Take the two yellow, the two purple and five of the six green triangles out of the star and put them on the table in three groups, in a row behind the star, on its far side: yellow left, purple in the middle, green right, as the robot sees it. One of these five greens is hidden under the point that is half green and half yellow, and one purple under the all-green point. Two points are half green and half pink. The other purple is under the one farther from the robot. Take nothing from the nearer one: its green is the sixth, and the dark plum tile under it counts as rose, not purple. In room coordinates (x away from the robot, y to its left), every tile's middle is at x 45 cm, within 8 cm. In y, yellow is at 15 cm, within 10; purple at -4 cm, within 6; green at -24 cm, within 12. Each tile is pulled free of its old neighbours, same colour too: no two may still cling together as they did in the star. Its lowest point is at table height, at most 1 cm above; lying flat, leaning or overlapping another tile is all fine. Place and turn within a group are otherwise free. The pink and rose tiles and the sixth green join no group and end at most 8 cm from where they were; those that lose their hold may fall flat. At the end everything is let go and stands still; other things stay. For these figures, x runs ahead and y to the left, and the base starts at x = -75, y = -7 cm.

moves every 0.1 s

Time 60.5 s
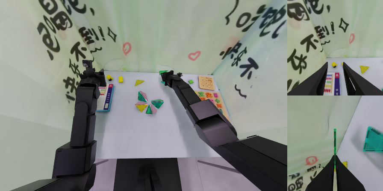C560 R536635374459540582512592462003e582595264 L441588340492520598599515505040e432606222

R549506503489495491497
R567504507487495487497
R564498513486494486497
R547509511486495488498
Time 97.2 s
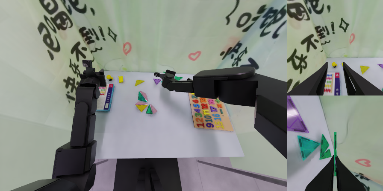C560 R557637373538553576522415548004e581559300 L441588341492520598599515505040e432606222

R554505485489523509497
R552506484489522510497
R548519486491518508497e523509486
R544531489493515506497e509519486
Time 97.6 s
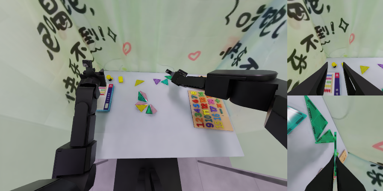C560 R577641367548568555546427550004e592559296 L441588341492520598599515505040e432606222

R525531491496510503497
R511519497499505500497
R495507504
R489505505
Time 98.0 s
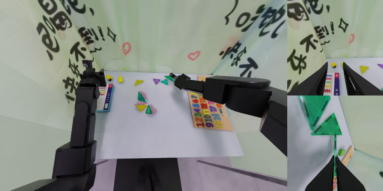C560 R583649364551570549550429549004e591563294 L441588341492520598599515505040e432606222

R492501505501499501514
R495500504500500500509
R495500503500500500507
R494499503
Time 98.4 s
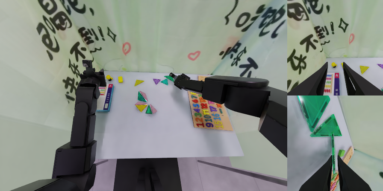C560 R583649365552570549550429549013e591564294 L441588341492520598599515505040e432606222

R493499503
R492499503
R492499503501499501513
R492499503501499501513
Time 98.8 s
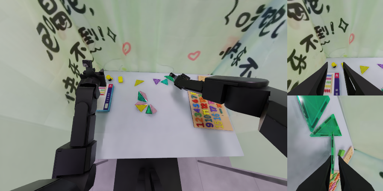C560 R583649365552570549550428549021e591564294 L441588341492520598599515505040e432606222

R493499503500499501508
R493499503
R493499503
R493499503
R493499503
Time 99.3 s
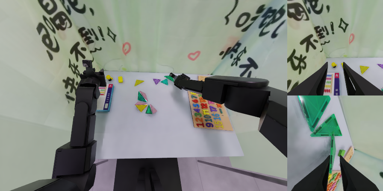C560 R583650365552570549550429549025e590564294 L441588341492520598599515505040e432606222

R494500502
R495501501
R497501501
R498500501
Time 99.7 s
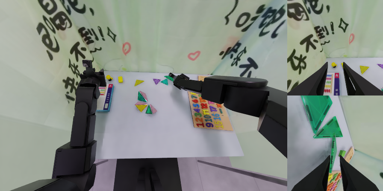C560 R582650365551571549550429550025e590564294 L441588341492520598599515505040e432606222

R498500501
hold
hold
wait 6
R498498498
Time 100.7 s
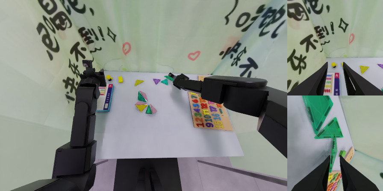C560 R581650365551571549550429550025e590564294 L441588341492520598599515505040e432606222

R496495496
R493488493
R493482492
R498466495
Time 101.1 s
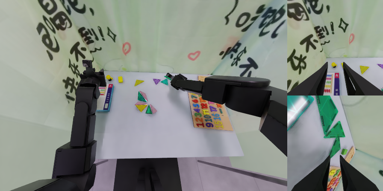C560 R576648362550572548552431551025e591563294 L441588341492520598599515505040e432606222

R503453497
R478466492499498505505
R451486484494498511505
R434500477490497515500
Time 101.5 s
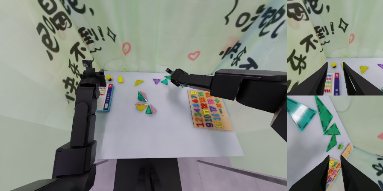C560 R571635359547576545556435552029e597556295 L441588341492520598599515505040e432606222

R427502477490496516500e485514500
R431502476490497516500e484516499
R435504476489498517500
R435502477489497516500
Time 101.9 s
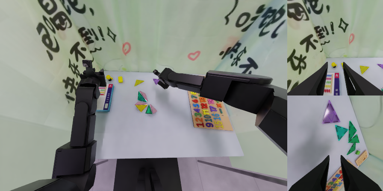C560 R544636350527590533565457562030e591561296 L441588341492520598599515505040e432606222

R433500477489498517500
R433501476489498517500
R435502477489498516500
R439507478489498516500
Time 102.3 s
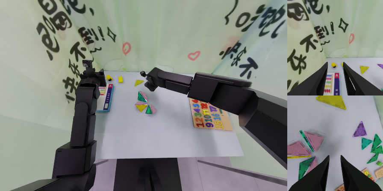C560 R513636339501599516570488570030e580566296 L441588341492520598599515505040e432606222

R442512480488498517500
R469515489492500509500
R495516499498502501500
R507513504
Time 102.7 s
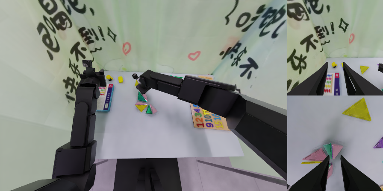C560 R500640335488599507569503572030e572570296 L441588341492520598599515505040e432606222

R507513503
R505511500
R503508499
R502505499
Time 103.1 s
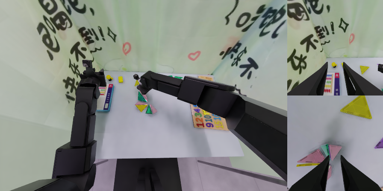C560 R501642336488599507570503571030e572571295 L441588341492520598599515505040e432606222

R501504500
R502504500
R502503500
R502503499
R502503499
R502503499
R502503499
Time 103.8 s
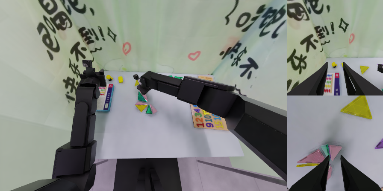C560 R501643336489599508570503571030e572571295 L441588341492520598599515505040e432606222

R502503499
R501503499
R501502500
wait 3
R500502500500501500500
R500504500
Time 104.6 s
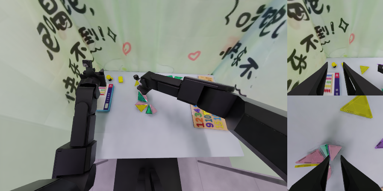C560 R502643336489599508570502571030e572571295 L441588341492520598599515505040e432606222

R499506499501501501500
R499506499501502501500
R499506499
R499505500
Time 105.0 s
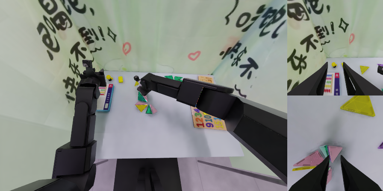C560 R502646335488599509571502570030e571572294 L441588340492520598599515505040e432606222

R499505502
R499506501
R499507500
R499507500
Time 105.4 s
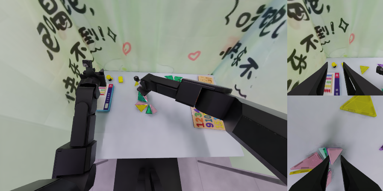C560 R501647336488599509571502570030e570573294 L441588340492520598599515505040e432606222

R499507500
R499507500
R499508500
R499508500
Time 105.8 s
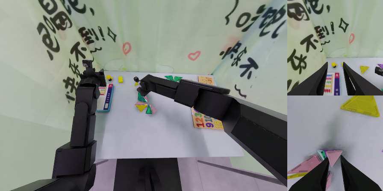C560 R501650336488599509572502570030e569573294 L441588340492520598599515505040e432606222

R500505500
R500503500
R498501498500500500486
R497501497500500500486
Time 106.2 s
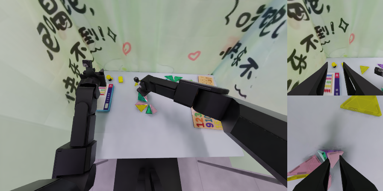C560 R501650336488599509572502570021e568574294 L441588340492520598599515505040e432606222

R497499496500499500488
R497499495500499500493
R500498495500499500492
R503497495499500500494
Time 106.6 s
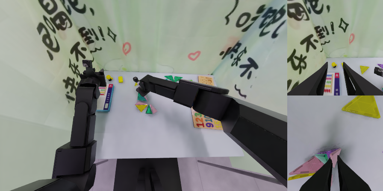C560 R499649336488599510572502570010e568574294 L441588340492520598599515505040e432606222

R507497497499500500494
R508496499
R512496502500500500495
R515496505
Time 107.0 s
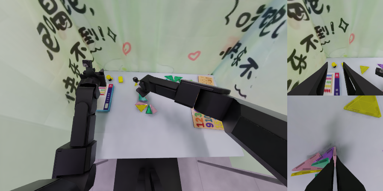C560 R500648335487599509571503571004e569574294 L441588340492520598599515505040e432606222

R514495506
R513495506
R510487504
R507479503
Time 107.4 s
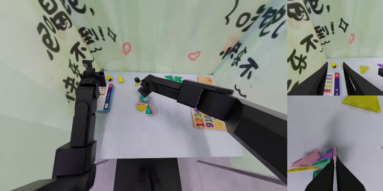C560 R503647333489599507570503571004e572573294 L441588340492520598599515505040e432606222

R504472505
R503469508
R504469507
R505471506
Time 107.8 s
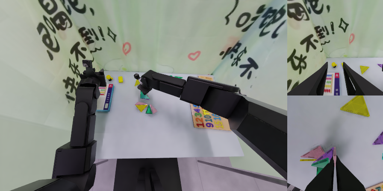C560 R503638334489599507570503571004e575571295 L441588340492520598599515505040e432606222

R504480506
R503488506
R505494504
R505495504
R505495504
R506496504
R506496505
R506496504
R506496504
R506496504
R506496504
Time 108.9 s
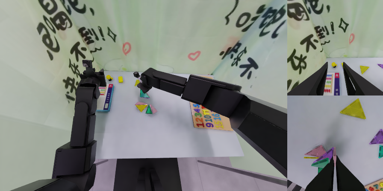C560 R502635334488599508570503571004e576569295 L441588341492520598599515505040e432606222

R506496504
R505496505
R502496504
R500498502
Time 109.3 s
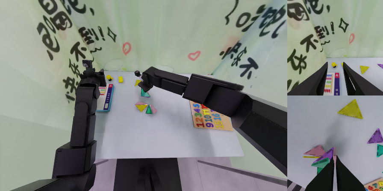C560 R504634335488599508571503571004e577568296 L441588341492520598599515505040e432606222

hold
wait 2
R511503508508501486497
R522505516517502472497
R515507513523497469497
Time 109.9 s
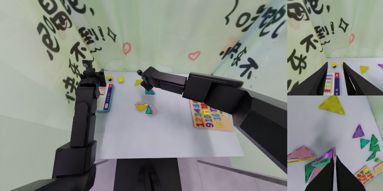C560 R512634341508598521573480565004e576566297 L441588341492520598599515505040e432606222

R501510506525494471497
R500514501525490473497
R504514503527488474497e463502502
R510523505526488478497e469511495
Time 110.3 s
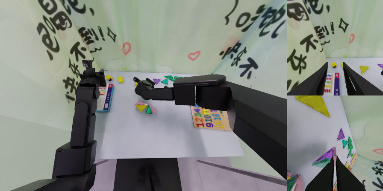C560 R515636345538569562547428551004e562567299 L441588341492520598599515505040e432606222

R510530508525485480497
R507527504514493489497
R503527492502498494497
R496514496
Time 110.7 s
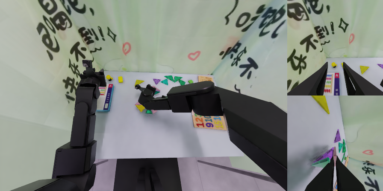C560 R519644347540552576533415541004e556572296 L441588341492520598599515505040e432606222

R493510499
R494511500
R495511500
R495513497
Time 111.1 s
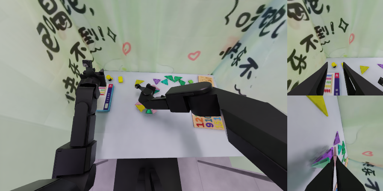C560 R519645350539550577532414539004e554573295 L441588341492520598599515505040e432606222

R495515495
R496515493
R496516491
R496514491
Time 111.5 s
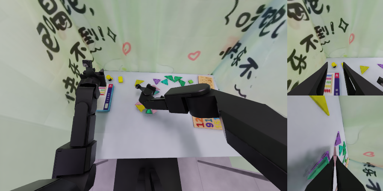C560 R520647351540550577532414539004e553574294 L441588341492520598599515505040e432606222

R495509494
R495509493
R496509492
R496502492
R495495492
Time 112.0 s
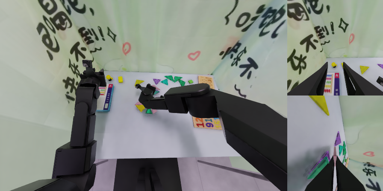C560 R520647351540550577532414539004e553574294 L441588341492520598599515505040e432606222

R493486494
R497479497
R500469503
R499466501501497499497
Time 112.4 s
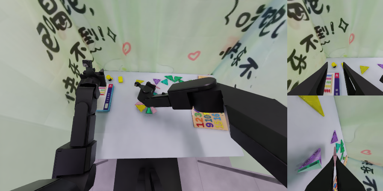C560 R519638349541552575534415541004e557569298 L441588341492520598599515505040e432606222

R495480498501496500497e512491506
R495494498501496500497e506500500
R499504497
R500506495
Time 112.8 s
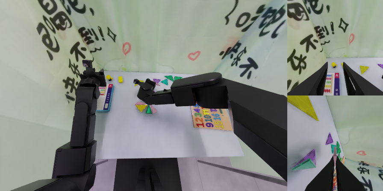C560 R518633350539550577532414540004e560566300 L441588341492520598599515505040e432606222

R500506495
R500505496
R500505496
R500505496
R500504497
R500502498
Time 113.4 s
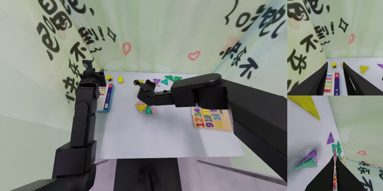C560 R518634349539551577532414541004e560566300 L441588341492520598599515505040e432606222

hold
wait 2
R490483493494502512497
R481466485488504525497
R479471487486504534497
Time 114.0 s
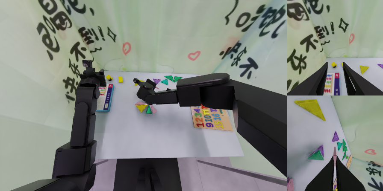C560 R514630344529567568550429549004e567566299 L441588341492520598599515505040e432606222

R481481496488505537497
R490495495488510536497
R493504490487512535497
R490505489488513535497
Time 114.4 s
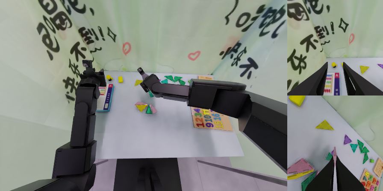C560 R510627343497584553583472548004e580571293 L441588341492520598599515505040e432606222

R490500493490515535497
R491498495492519533497
R492500494492521532497
R489501492492523531497
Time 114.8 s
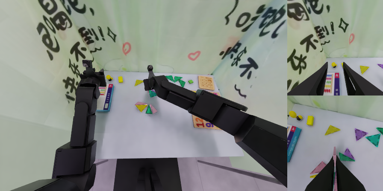C560 R508628341472583549595519523004e584584279 L441588340492520598599515505040e432606222

R487500492493525530497
R480498492494526529497e469542453
R478497491494528528497e458541451
R479506491494529525497
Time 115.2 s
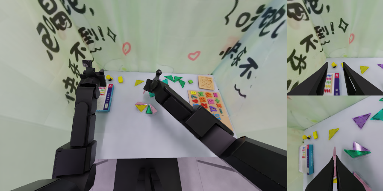C560 R506629339464574557584553485004e575599261 L441588340492520598599515505040e432606222

R481513491494527522497
R483538492494520515497
R486561492494513509497
R493556491493507504497
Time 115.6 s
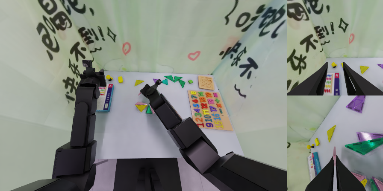C560 R501638339465567565567567467004e562606248 L441588340492520598599515505040e432606222

R497536491494503501497
R493511498
R491505500e500499506
R491503500499500502514e500499507
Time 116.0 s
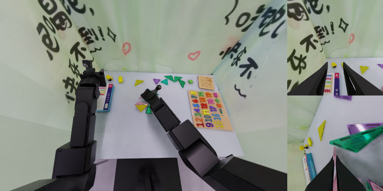C560 R502649335467571562564566460004e561607245 L441588340492520598599515505040e432606222

R494501501499498500509
R495499503500499500507
R496499503
R496501501
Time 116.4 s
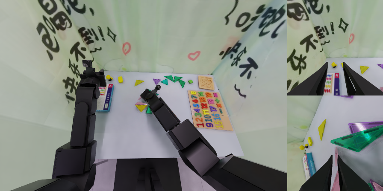C560 R501648336466571562564566460013e561606246 L441588340492520598599515505040e432606222

R496501500
R496501500500499500514
R496501501500499500514
R496501500500499500508
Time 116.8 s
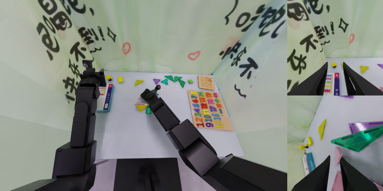C560 R501648336466571562564566461026e561606246 L441588340492520598599515505040e432606222

R496501500
R496501500
R496501500
R496501500
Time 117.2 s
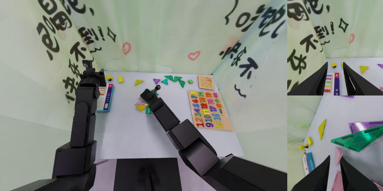C560 R501648335466571562565566461026e561606246 L441588340492520598599515505040e432606222

R497501501
R498500501
R499499502
hold
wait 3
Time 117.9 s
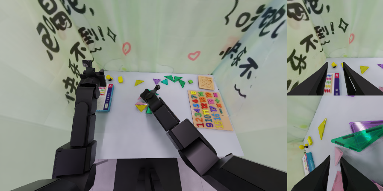C560 R500649336466571562565565461026e561606246 L441588340492520598599515505040e432606222

hold
hold
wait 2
R501498497
R502495495
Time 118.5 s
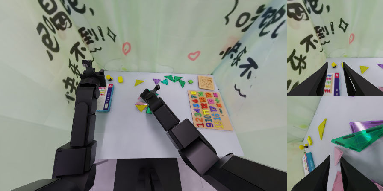C560 R500648336466571562565565461026e561606246 L441588340492520598599515505040e432606222

R504487491
R506480489
R506467489
R506458489
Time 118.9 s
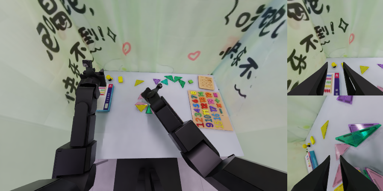C560 R503640332467572560565564459026e565606246 L441588340492520598599515505040e432606222

R509468500510487498500
R514486509519475496500e556489511
R527509506517472489500
R524511506515471487500
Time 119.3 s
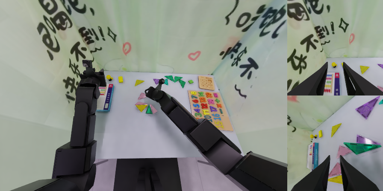C560 R506634333449561561576565499026e583601250 L441588340492520598599515505040e432606222

R510505504515470487500
R510504504514470486500
R513507504511470484500
R516508506511471481500
